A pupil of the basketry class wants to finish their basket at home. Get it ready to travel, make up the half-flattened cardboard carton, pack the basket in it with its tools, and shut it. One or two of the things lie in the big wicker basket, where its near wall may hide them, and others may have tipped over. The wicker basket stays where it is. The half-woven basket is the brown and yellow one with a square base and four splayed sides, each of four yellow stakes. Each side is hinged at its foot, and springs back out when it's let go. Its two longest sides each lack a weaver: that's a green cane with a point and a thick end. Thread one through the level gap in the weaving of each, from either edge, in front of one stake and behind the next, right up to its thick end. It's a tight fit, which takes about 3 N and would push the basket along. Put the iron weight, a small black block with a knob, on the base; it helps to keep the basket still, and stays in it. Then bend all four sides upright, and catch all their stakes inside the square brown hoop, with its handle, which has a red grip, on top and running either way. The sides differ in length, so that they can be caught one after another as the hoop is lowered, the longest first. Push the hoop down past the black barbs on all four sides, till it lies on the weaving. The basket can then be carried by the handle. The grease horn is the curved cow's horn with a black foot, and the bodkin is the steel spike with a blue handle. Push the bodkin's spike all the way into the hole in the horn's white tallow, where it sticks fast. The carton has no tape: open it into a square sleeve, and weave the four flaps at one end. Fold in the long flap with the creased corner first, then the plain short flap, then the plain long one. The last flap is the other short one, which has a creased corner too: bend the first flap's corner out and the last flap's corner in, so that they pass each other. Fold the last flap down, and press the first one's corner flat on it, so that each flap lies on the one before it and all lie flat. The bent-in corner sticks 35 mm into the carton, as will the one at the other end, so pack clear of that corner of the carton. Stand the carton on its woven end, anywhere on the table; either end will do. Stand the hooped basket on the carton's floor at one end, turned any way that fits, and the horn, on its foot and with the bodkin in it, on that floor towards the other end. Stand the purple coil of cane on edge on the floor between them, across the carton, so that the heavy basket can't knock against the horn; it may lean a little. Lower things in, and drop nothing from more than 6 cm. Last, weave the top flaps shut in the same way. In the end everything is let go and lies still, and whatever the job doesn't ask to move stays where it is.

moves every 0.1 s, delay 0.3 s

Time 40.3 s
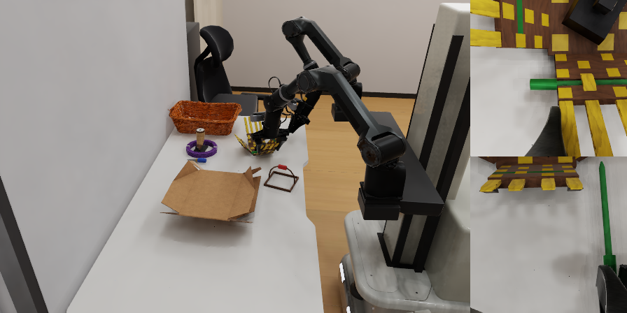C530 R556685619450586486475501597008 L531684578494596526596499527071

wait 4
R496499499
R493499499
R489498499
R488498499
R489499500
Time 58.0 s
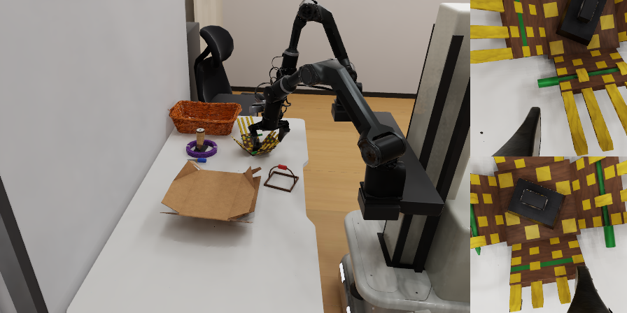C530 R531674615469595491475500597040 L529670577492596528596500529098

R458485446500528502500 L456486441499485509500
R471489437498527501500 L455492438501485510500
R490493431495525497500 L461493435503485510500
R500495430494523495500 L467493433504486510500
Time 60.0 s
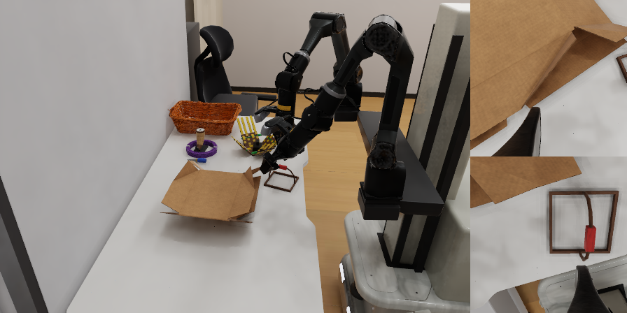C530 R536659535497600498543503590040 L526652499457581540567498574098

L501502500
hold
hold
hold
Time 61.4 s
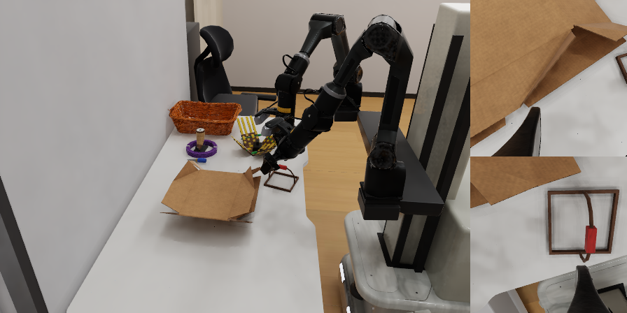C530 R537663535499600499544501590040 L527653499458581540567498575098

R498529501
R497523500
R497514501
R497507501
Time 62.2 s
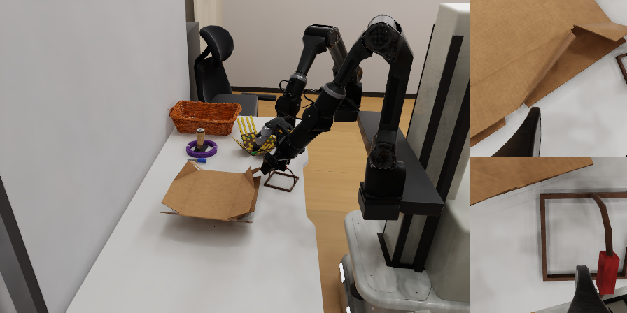C530 R539679536499600499543501590040 L527653499458581540567498575098

R498501501
hold
hold
hold
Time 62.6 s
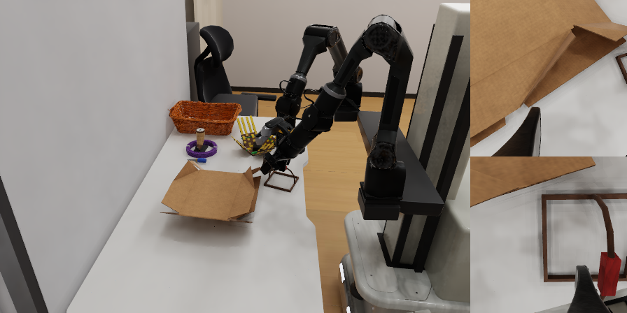C530 R538679536498600499543502590040 L527653499458581540567498575098

R500500501500500500460 L500500500500500500460
R500500501500500500460 L500500500500500500460
R500500500500500500476 L500500500500500500460
R499500500500500500491 L500500500500500500460
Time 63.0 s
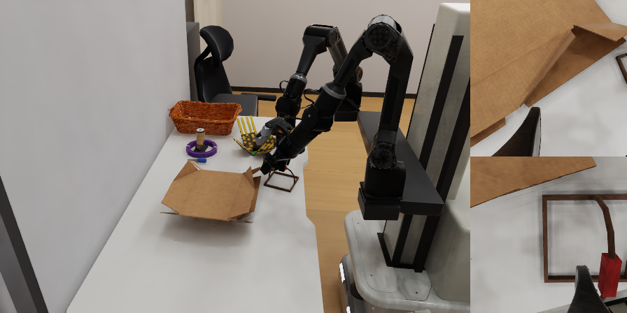C530 R538679536498600499543502590024 L527653499458581540567498575084

R500500500500500500491 L500500500500500500465
R500500500500500500492 L500500500500500500482
L500500500500500500495
hold
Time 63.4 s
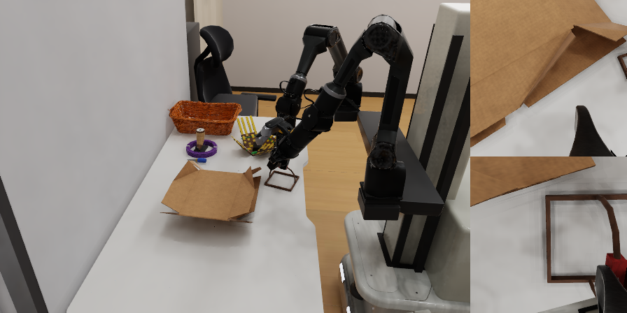C530 R538680536498600499543502590009 L527653499458581540567498575021

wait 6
R500493500
R500486500
R497470510500503500492 L500502507501502501500
R495456518500506500491 L500504515502504502500
R490457540501513499492 L500508532505508504500
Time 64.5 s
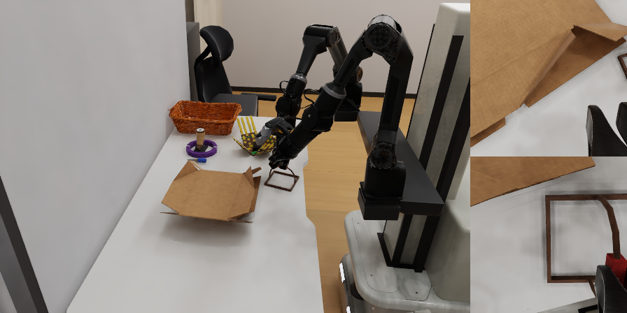C530 R538679536498600498543502590009 L527653499458581540567498575017

R487463556501518499492 L499511547508511506500
R486469567501522499492 L497513561511514508500
R485471569501523499492 L495514569512515510500
R485471567500522499491 L495514574513516510500
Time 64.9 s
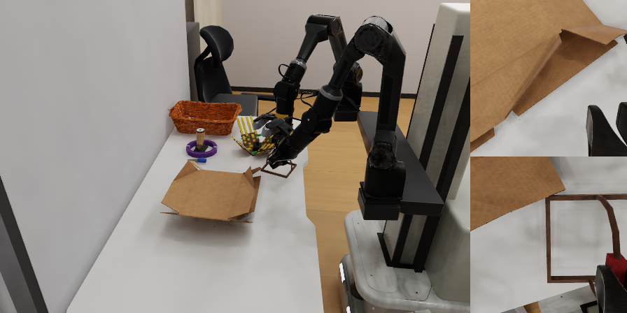C530 R534666546497600498552503585009 L528657507460579546572496570017

R485470567500522499492 L496514575513517510500
R487471568500522498492 L497514576514517510500
R490471569500522497491 L498514576514517510500
R492471569500522497491 L499514576514517510500
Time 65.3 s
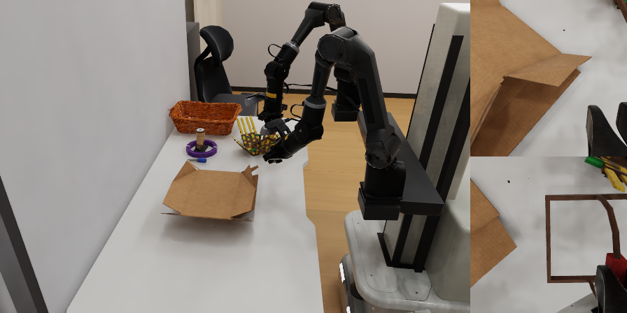C530 R526657570494600500572504569010 L528664529463569563583494555017

R492472571501522496491 L500513576514517509500
R489472570501521497491 L511517556512516508500
R485470566500520499491 L521520536510515507500
R480483558499515500491 L521520520507510505500
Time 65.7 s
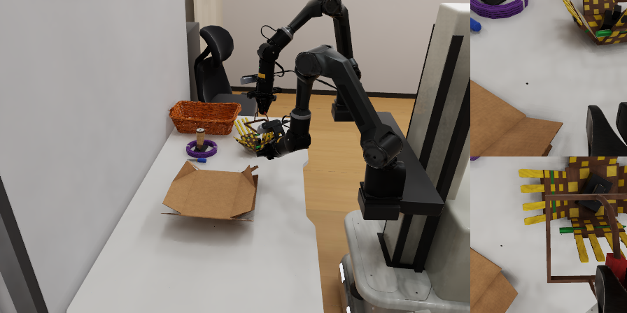C530 R521648594496600501588503547010 L526671553469555578592495539017

R477498551499510500491 L516518514504506503500
R481509534499505499491 L508511516503504502500
R487512520 L501506518502502502500
R493507507 L498500515
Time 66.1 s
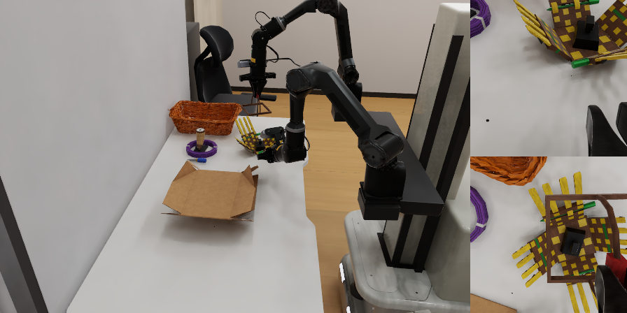C530 R514642616496600503596503528010 L532680560477548585596497528017

R495501501 L499498510
R496498498 L501498505
R497498498 L501499504
R498498498 L502499504
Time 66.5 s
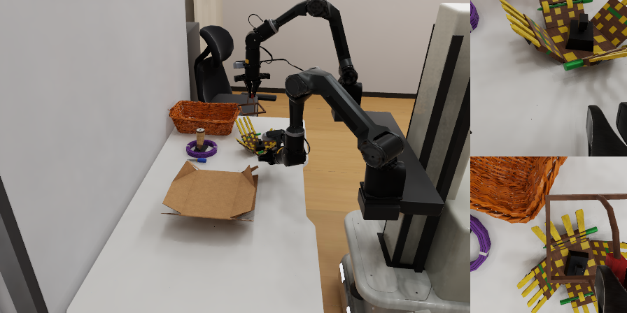C530 R512646622498600503596501526010 L532682564477546586596498527017

R498498497 L502499504
R499498498 L501499503
hold
hold
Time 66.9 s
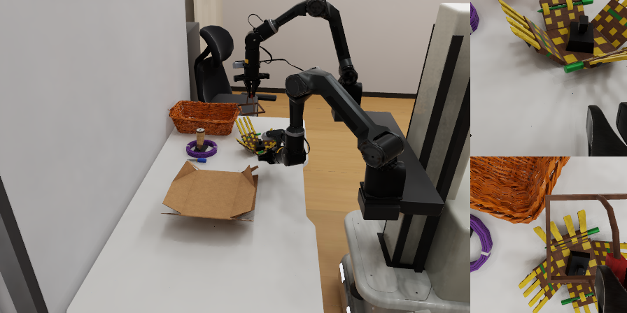C530 R511646622497600503596502527010 L532682564477546586596498527017

hold
hold
hold
hold
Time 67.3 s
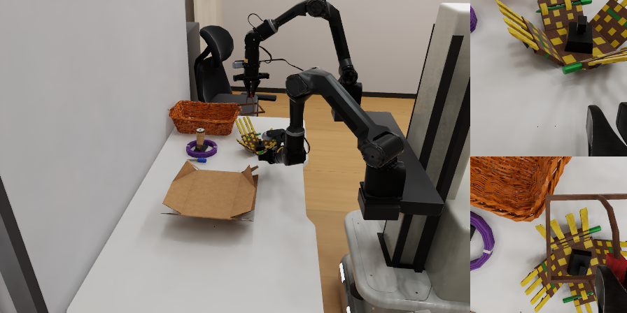C530 R511646621497600502596502527010 L532682565477546586596498527017

hold
R497500499500495500491 L505499504501497500500
R494500498500490500491 L509499507501493500500
R488500496500481500491 L514499511501487500500
R485500494500474500491 L517500512500484500500
R486501493500475500491 L519501511500481500500
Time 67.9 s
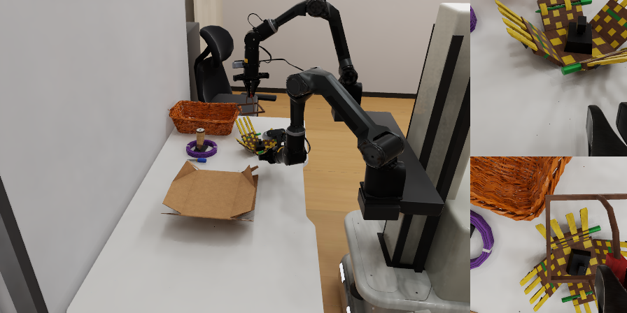C530 R510645621497600502595502531010 L533682566475546585596498529017

R489501493501479500491 L518502510500481499500
R494501494500488500491 L515502507500482500500
R498501495500494499491 L510501507500484500500
R499501495 L504501503500490500500
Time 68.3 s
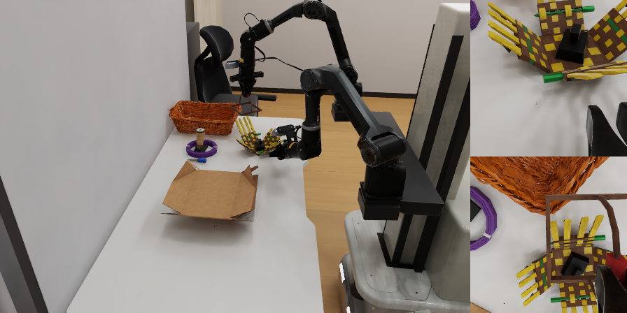C530 R506645621497600501585502553010 L540682572460546579589498546017

R500501496 L500503499499494500500
R500500496 L498504497
R500500497 L498503497
R500500497 L499503497
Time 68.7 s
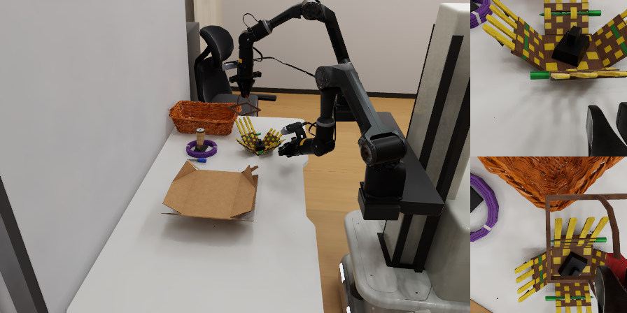C530 R505646620497600501582502557010 L543681575450545574582498557017

R500500498 L500503498
L500502498
hold
hold
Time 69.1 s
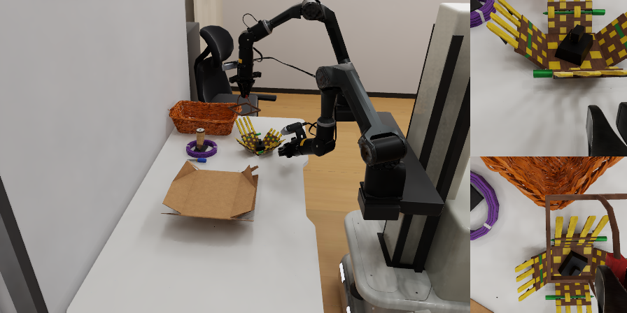C530 R505646619497600501582502557010 L543681574449546573582499558017

hold
R501502502497502503491
R502503503494504506491
R505505505488507510491
R503504510485511514491
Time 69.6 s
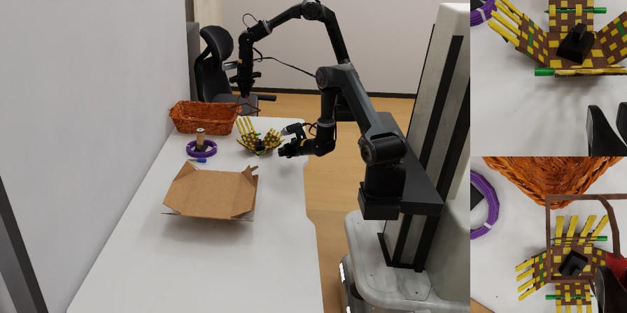C530 R505646619498600500582502558010 L543682574449546573582499558017

R503503513483513516491
R503503514482514517491
R504504514482514517491
R504504514482515518491
